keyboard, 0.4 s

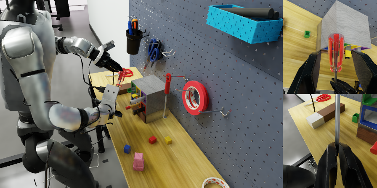R -112 520 734, 15 33 93, 96 19 -22, 5. L -94 414 818, 78 63 6, 46 -49 -74, 44. Camera 605, 0 55 84, 100 0 0

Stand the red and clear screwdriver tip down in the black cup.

R> r1 w1 x5 L> d12 f11
